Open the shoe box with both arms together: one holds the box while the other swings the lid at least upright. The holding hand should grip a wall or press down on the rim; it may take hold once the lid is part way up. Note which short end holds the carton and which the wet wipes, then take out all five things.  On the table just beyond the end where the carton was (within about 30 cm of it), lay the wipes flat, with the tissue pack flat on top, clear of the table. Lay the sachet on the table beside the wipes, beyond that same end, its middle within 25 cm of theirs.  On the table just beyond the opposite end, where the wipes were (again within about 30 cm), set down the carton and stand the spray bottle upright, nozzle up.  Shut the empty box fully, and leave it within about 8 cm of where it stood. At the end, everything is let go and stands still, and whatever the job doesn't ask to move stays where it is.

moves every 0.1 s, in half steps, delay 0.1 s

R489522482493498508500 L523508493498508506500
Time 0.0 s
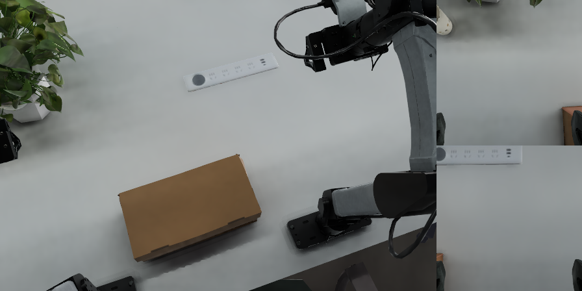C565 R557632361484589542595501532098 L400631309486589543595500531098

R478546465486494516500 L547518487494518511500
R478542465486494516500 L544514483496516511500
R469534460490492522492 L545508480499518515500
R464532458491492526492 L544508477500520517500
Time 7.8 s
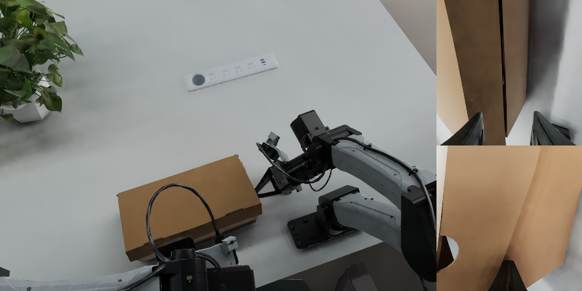C565 R522686304421552469549585517000 L482670271485590542531545416039

R477426505494500511500
R481448506496500511500
R487468506497500509500
R487470508501500511500
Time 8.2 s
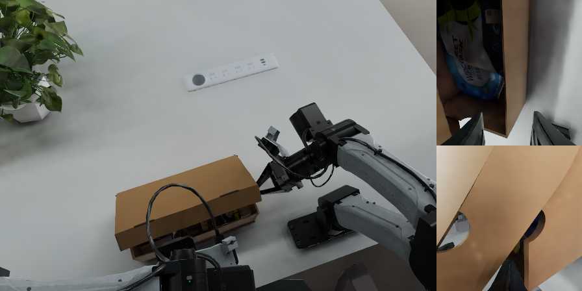C565 R521679304421552468550585515000 L482670271485590542531545416039

R486472510502498511500
R485470512504498512500
R487474513505498510500
R489480509505498510500
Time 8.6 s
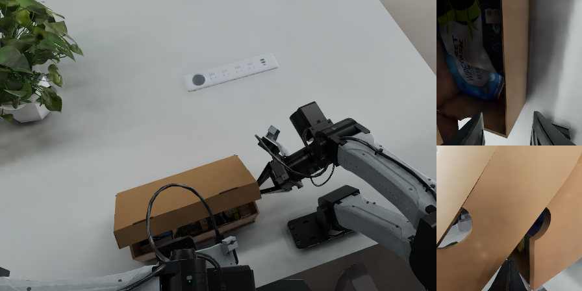C565 R521677304420551468549586514000 L482670271485590542531545416039

R492490506502498507500
R495496502
R497500503
R499500504
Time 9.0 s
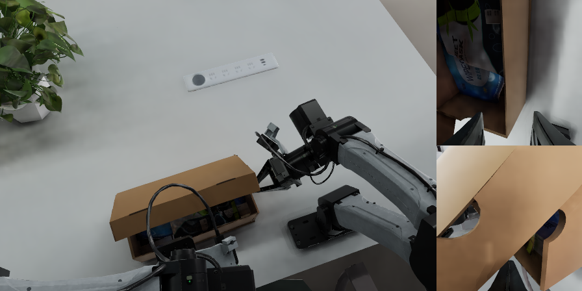C565 R520675304419548468546588514000 L482670271485590542531545416039

R498502506
R498502506
R498500506
R499500504
hold
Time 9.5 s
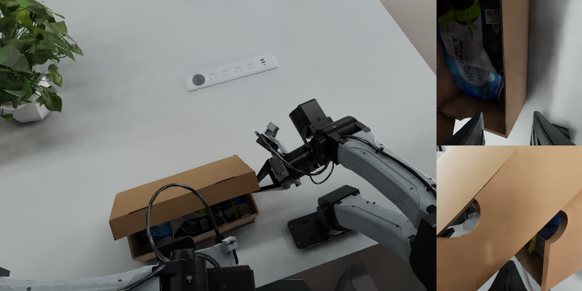C565 R519675304418548468545588515000 L482670271485590542531545416039

hold
hold
hold
hold
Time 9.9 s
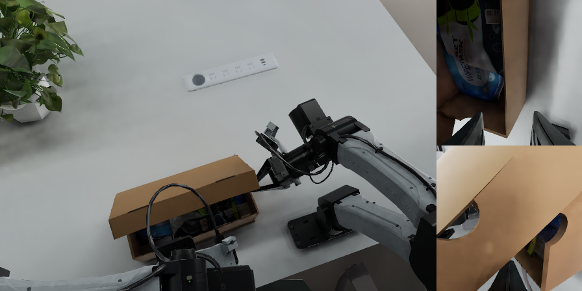C565 R519675305418548468545588515000 L482670271485590542531545416039

hold
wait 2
R502502501501500498507 L495526515494500498500
L491550531489498496500
L489566537487498495495
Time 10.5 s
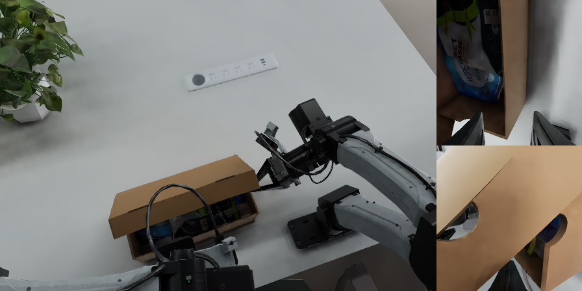C565 R519675305418548468545588515000 L481672271485590541530544415039

L500568538487500494495
L512560527493506491500
L516554522495506490500
L516536514497504490495
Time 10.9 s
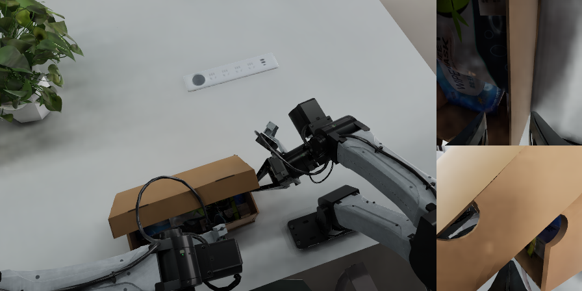C565 R519675305418548468545588516000 L478682277483592537532540414035

L516522510498502493495
L515510505498502493494
L511508504498500495494
L505510504497500497494
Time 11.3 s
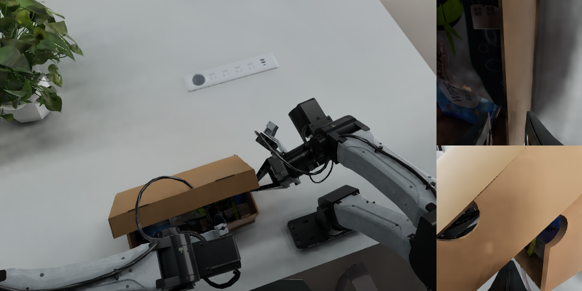C565 R519675305418548468545588516000 L479685278486592537531539414027

L503510503496500499494
R495484502 L503508503498500499494
R490466505 L504506501498500499494
R483446518498502499500 L502506501498500499494
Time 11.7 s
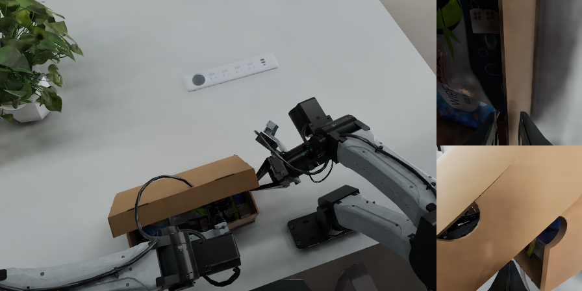C565 R519674305418549468545587517000 L479685278487592536531538413018

R481434525 L500506500499498502494
R480440540492504499500 L500504500499498502495
R480450546489502496500 L500504500499498502495
R479464554487502495500 L500502500499500502495
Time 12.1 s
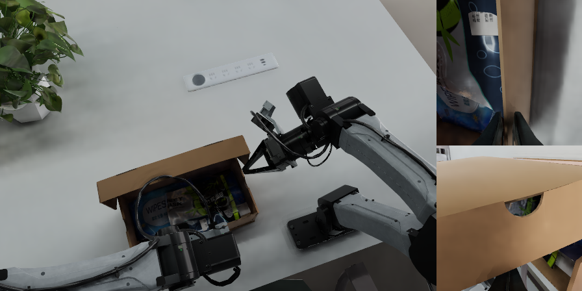C565 R515663312417548471544587521000 L480686278487592536531538413010

R478472558491500497500 L500502500500500500495
R481480555494502500500 L500500500500500500495
R484486552 L500500500500500500495
R492494529494502500500
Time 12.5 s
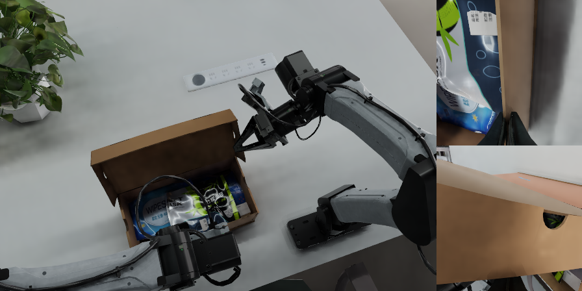C565 R510659323419549469546587518000 L480686278487592536532538413006

R499498510494500500500 L500500500500500500507
R532498498 L500500500500500500518
R564498499 L500500500500500500517
R563498496494502500500 L500500500500500500510
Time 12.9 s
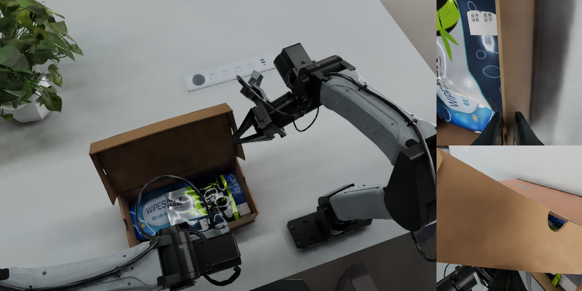C565 R511659327418549470546587518000 L480686278487592536532538413017

R570496488497502497514 L501498498500500500511
R575492484502504494507 L501496498500500500511
R588490490505508491500 L501494498500500500506
R587488492515510488500 L504470489
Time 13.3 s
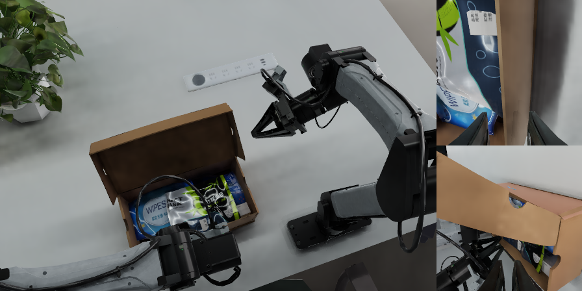C565 R523659330417551477548586518007 L480686278487592536532538413032

R582486488524510485500 L507446479
R576484488533510484506 L509426474499496497500
R570484488538510481506 L509418469498490495500
R567488491539512480507 L493440478493476489500
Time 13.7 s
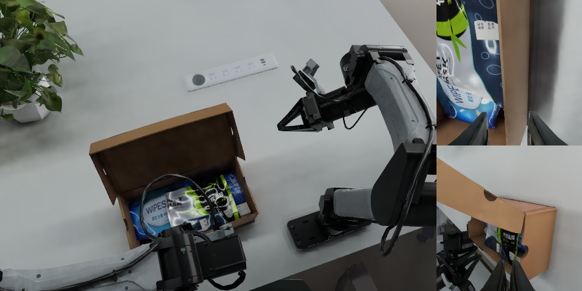C565 R536657334420559494556579527009 L482680277489593536531538413032

R567490496535512478500 L482460485489466482500
R572490500534516476505 L475476493488458475500
R575490503532516475500 L475478500486454468500
R580490502528518474507 L476486502485456469505
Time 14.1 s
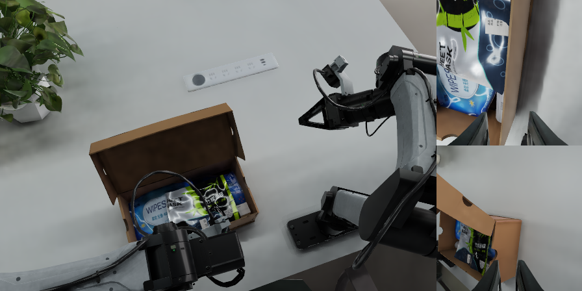C565 R548655337428567517567564537016 L482675276493595531546530417032

R582490503524518472505 L480494502487460470505
R562492498516514478500 L492498499490468475500
R561492500512512483507 L497496501492472474500
R565490501509514486507 L499494504493472472500
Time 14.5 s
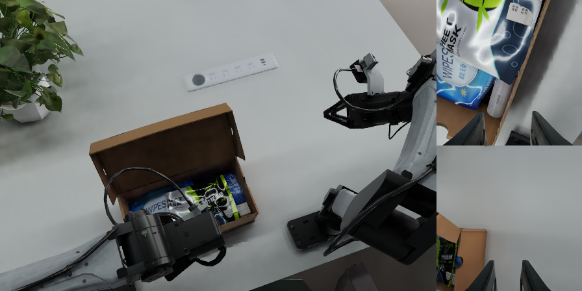C565 R562653340440572535579549536023 L478674277498597524564520426037

R578488508509518486500 L498494506493470470500
R552494503503512492500 L501492503495476477500
R550496502501512498506 L506494502495478477500
R557496507502514501506 L505494504494476475500
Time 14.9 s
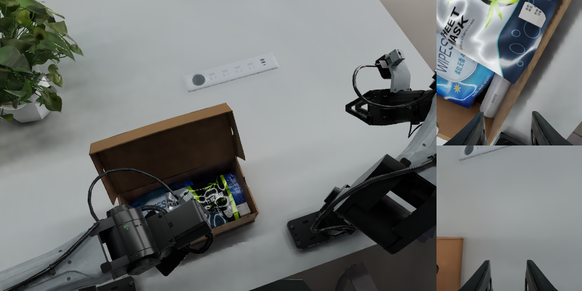C565 R574651343450574545586539532029 L476675278504598521574511433037

R576492512501520503500 L500494506495472473500
R554494508501514504500 L502490505496476475500
R552492509502514507507 L505490504496478475500
R556488511503514510507 L507492505496476475500
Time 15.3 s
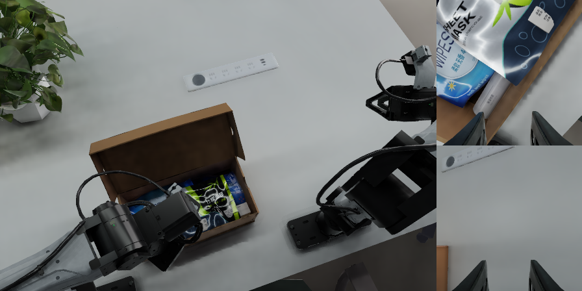C565 R585650345456574551590538524035 L475675279510598519581503442037

R573486517504520512500 L502494505495472473500
R550488513504516514500 L507492505496478475500
R542488514511514512505 L506492506497476473500
R537484515514514507505 L508490507495474473500
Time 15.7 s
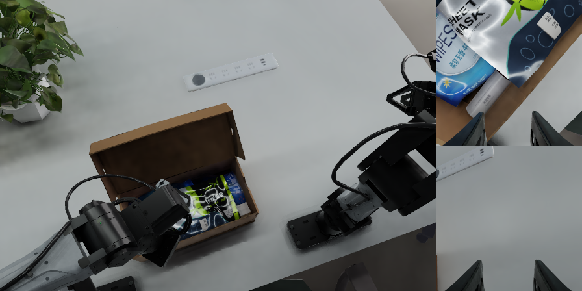C565 R597650347460573555591538516041 L473675279515597517587495452037

R542482519518514504500 L506490506495474471500
R534486518516512501500 L509488505498480476500
R518490515514508503500 L508490507497474472500
R509492511509506505500 L505490510495468466500
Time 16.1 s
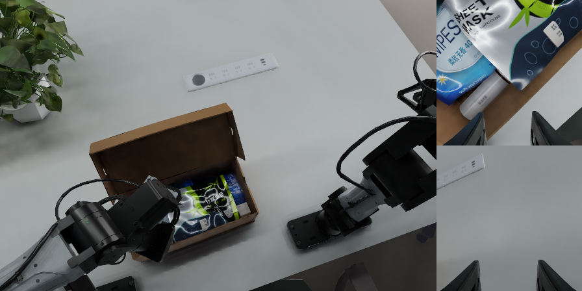C565 R603648349464571561592536513044 L472676280522596516592486462037

R503492510508504507500 L502490513492460461500
R502494507506504508500 L504486512491458459500
R502494507506504508500 L508484513492458457500
R500494506506504508500 L508484513492460457500
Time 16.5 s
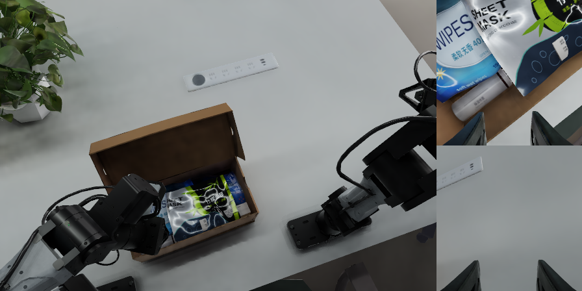C565 R604648349464570562593536513044 L470676282531594517594472482037

R500494506504504506500 L513484511495472466500
R499496504502502505500 L513484511497472467500
L513484513495470465500
L508484513498474468500
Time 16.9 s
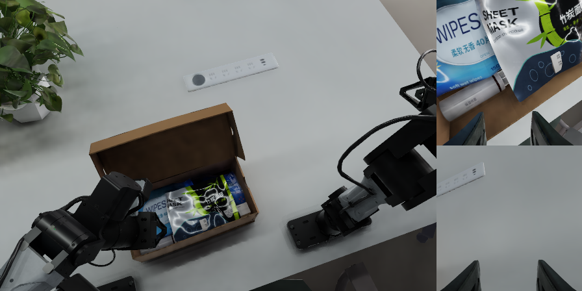C565 R604647350463568563592537513044 L469676283539590519592460500037

L510482514498474468500
L513482513498476468500
L513482513500480475500
L514482509503488480500
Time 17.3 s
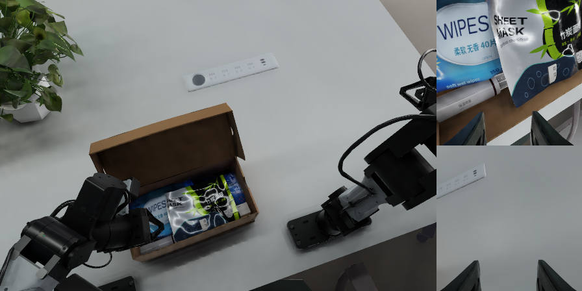C565 R604647350463568564592538513044 L467677284546586522586451515037

L516480508505496485500
L514482507505498487500
L512484508506498489500
L512484508506498489500
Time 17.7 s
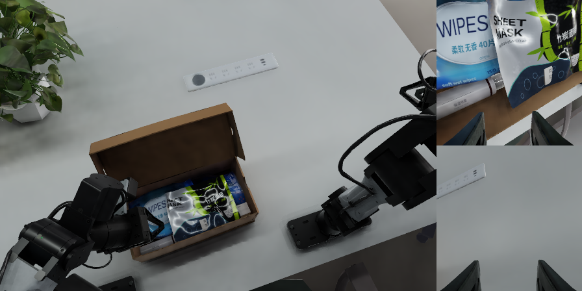C565 R604647350463568564592538513044 L468676284548585523583448518037

L510486508505498491500
L507490505504500495500
L504496501
hold
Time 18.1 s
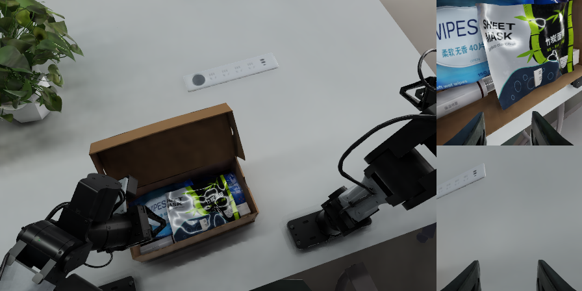C565 R604647350463568564592538513044 L469675285551582525581444517037

hold
hold
hold
L513520505505506491512
L526538511508510482512
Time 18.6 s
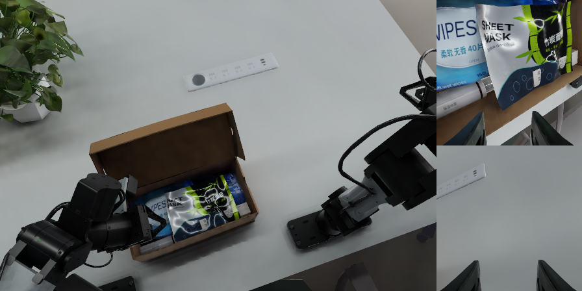C565 R604647350463568564592538513044 L469675285552582526581444517040

L533554514508512482512
L537550521510512484506
L535538527510510497500
L529538525504508508500
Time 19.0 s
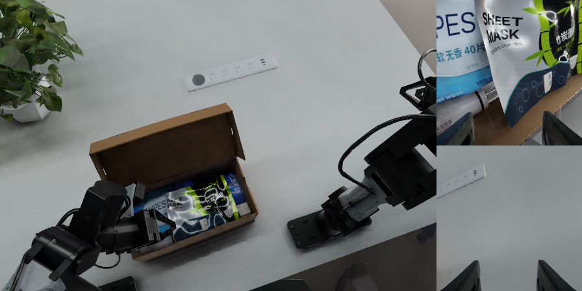C565 R604647350463568564592538513044 L472684286557578524578439515054

L526532522504506506500
L517530523508500503500
L517520523515496488500
L521508524519496475500
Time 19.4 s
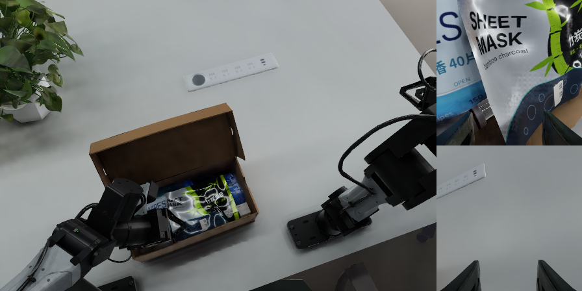C565 R604647350463568564592538513044 L477690287558579520579439512054

L527500526523496464496
L533484526525498453500
L526488522521498458494
L525484519519500464500
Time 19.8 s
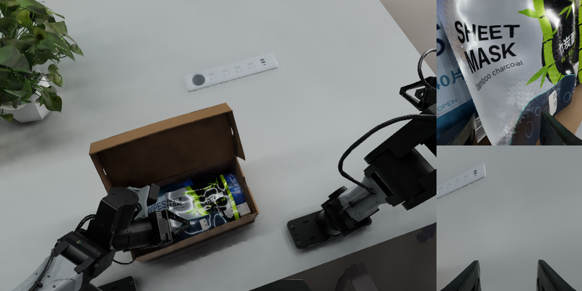C565 R604647350463568564592538513044 L480693289570566527567426507050

L519484519515500475490
L511486518512500485490
L501488515507500492490
L499490510506500496490
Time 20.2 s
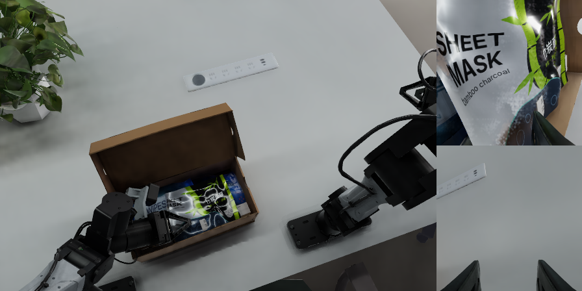C565 R604647350463568564591538513044 L482692290577556531558419504037

L498488506503500497490
L497484503505502498490
L495472502506502496490
L494462500505502491490
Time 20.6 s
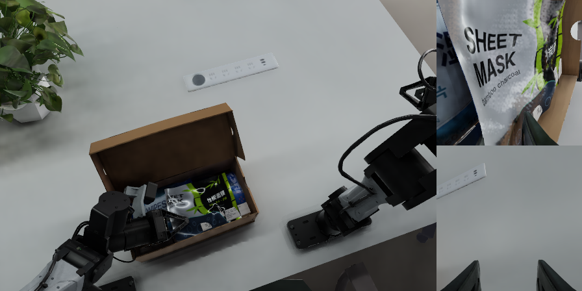C565 R604647350463568564591538513044 L481690291578554533556417503022

L496452499503502491490
L497444501503502491491
L501434503496500492493
L506426502490496492495
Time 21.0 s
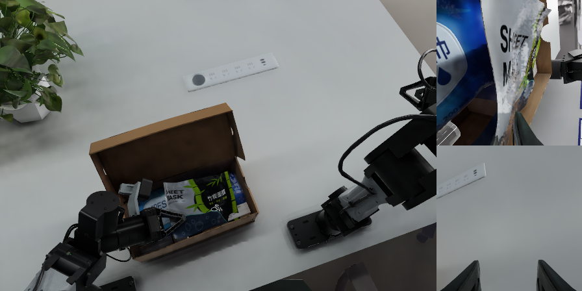C565 R604647350463568564592538513044 L481682291582546534550413497010

L507422498476488490495
L511418493466482488495
L511418491460478486495
L510420491456476487495
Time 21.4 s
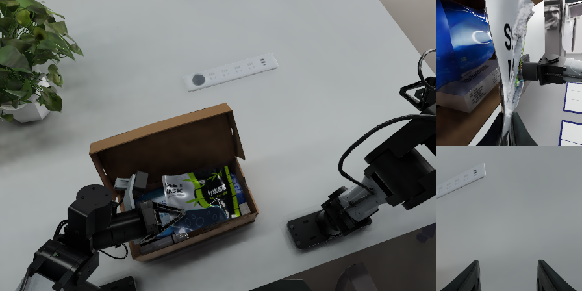C565 R604647350463568563592538513044 L483670291584543534544410507006

L501448498465478492495
L497474503477484498505
L494494506487488502500
L495494507494492504500
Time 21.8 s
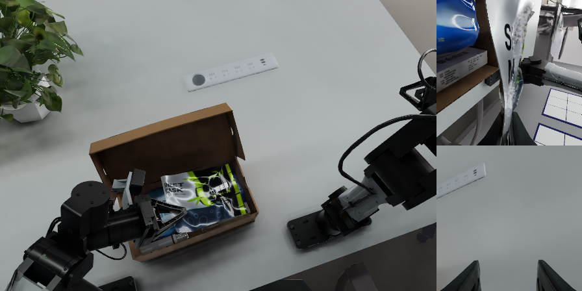C565 R604647350463568563592538513044 L484662289584544532538411524006

L497488508499494504500
L497486509503494503500
L499484508504496501500
L500490506
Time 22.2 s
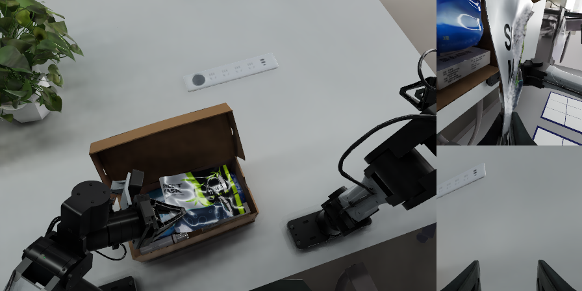C565 R604647350463568563592538513044 L484662290583546533538411527006

L499496504
hold
hold
hold
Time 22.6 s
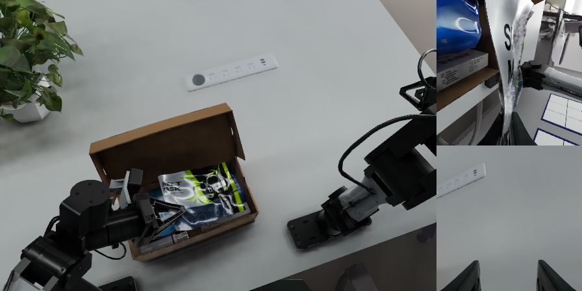C565 R604647350463568563592538513044 L484661290582546534538411527006

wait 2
L526476509500504500500
L553456518
L584434533500506500500
L597426544502502501500
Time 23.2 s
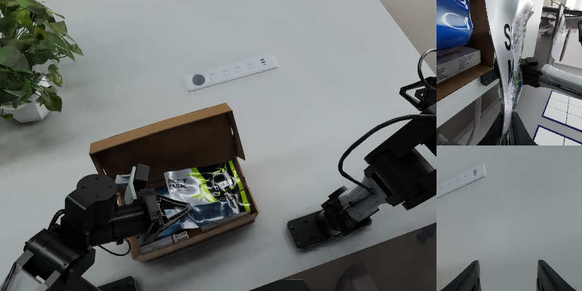C565 R604647350463568563592538513044 L489657291583547531540412526006

L592434553
L584444552504494499500
L574456549504492499500
L553470537504492499500
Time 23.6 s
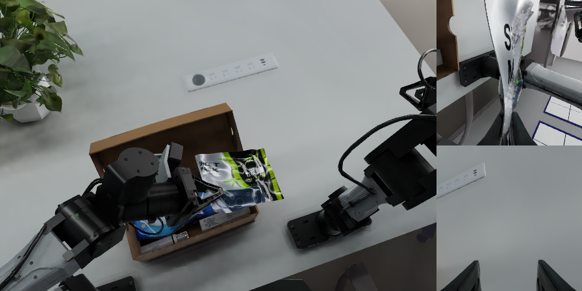C565 R604647350463568563592538513044 L504648297583550527543414526006

L557482537504492499500
L563488539504492501500
L581488547504494501500
L561488538504494499500
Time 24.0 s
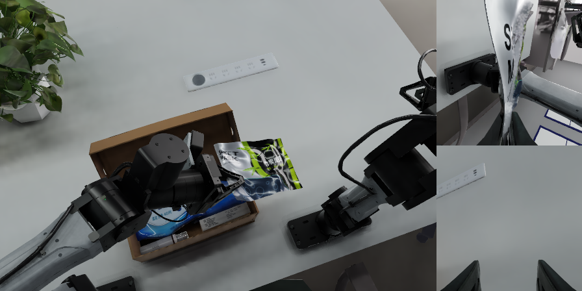C565 R604647350463568563592538513044 L514646301581552528545415527006

L560496540507494498500
L565506539505494498500
L582514545504494499500
L563510537505494498500
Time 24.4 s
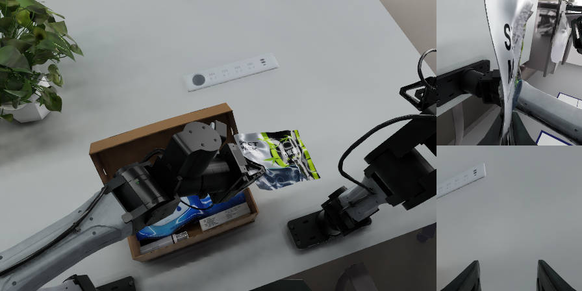C565 R604647350463568563592538513044 L524647306579554529547416527006

L560514535505494498500
L561520538506494496500
L575530545505494498500
L560528535505496498500
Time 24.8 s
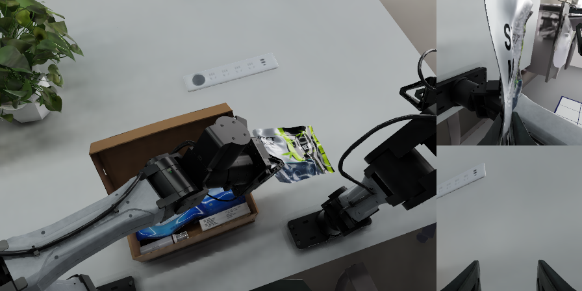C565 R604647350463568563592538513044 L533651311578555530548417527006

L556532534505496498500
L558534535506496496500
L569544539506496496500
L553540529504498495500
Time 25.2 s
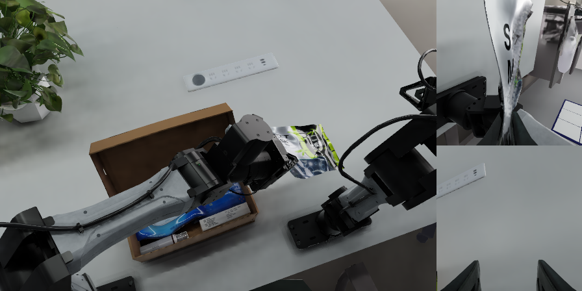C565 R604647350463568563592538513044 L541657315577556530549418528006

L548546527504498495500
L549546530504498495500
L560558535504498495500
L548550527504498495500
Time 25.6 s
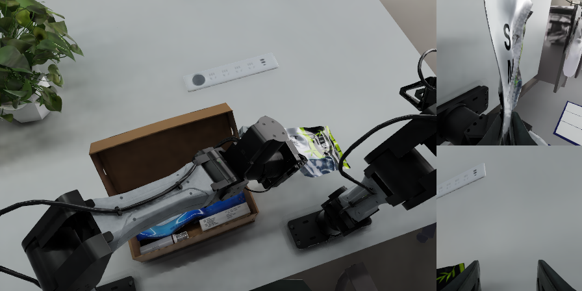C565 R604647350463568563592538513044 L548665319577557530550418528006

L538556519502498494500
L534560518502498494500
L537574521503500492500
L531564515
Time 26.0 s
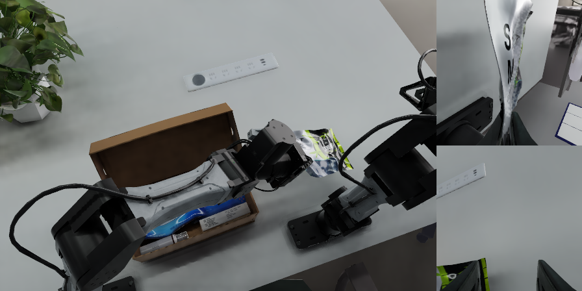C565 R604647350463568563592538513044 L553675322577557529550418528006

L521564507
L514562503503500492500
L507570498502500494514
L495592490497500501500
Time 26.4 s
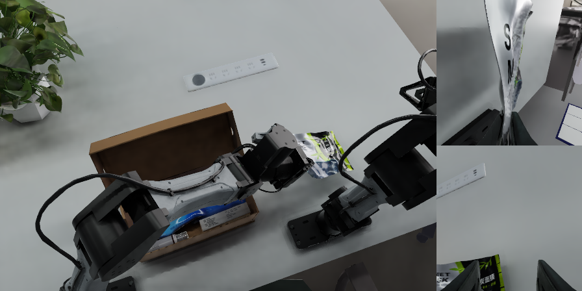C565 R604647350463568563592538513044 L556683324578555530548417527008

L492592487493500514518
L496580488490500522509
L499570489486500533516
L502564494483500543512
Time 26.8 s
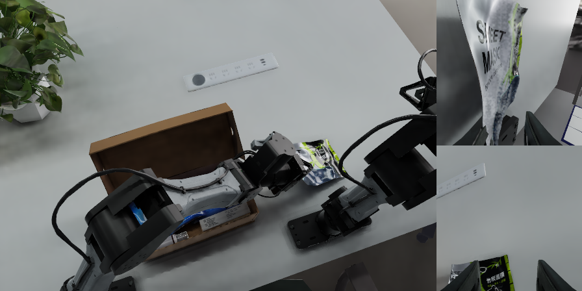C565 R604647350463568563592538513044 L556692323575560528552420530030

L494566494484500545513
L481580487484500547507
L455586476485502543500
L438580470487502538500
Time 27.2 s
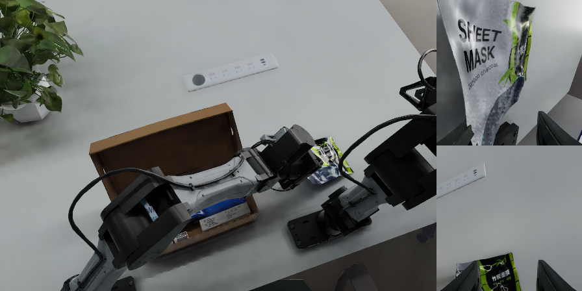C565 R604647350463568563592538513044 L560692324567570525561429534046

L434546471490502530500
L434516475493502525500
L446474479497508522500
L458434486500512517500
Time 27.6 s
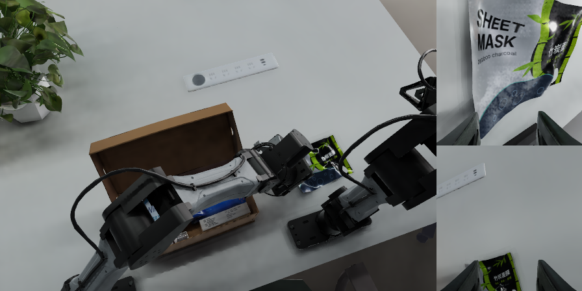C565 R604647350463568563592538513044 L554697321559578520569438537046

L458422486504526518500
L457420485507540517500
L441438475507548522500
L433454466505554523500
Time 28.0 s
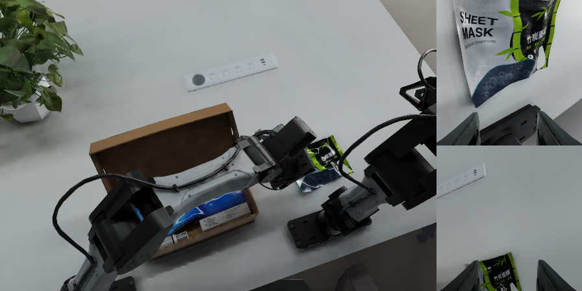C565 R604647350463568563592538513044 L551685321556581518576441527046

L428468456503558522500
L430472452501562522500
L428474450502562520500
L428474450502562518500
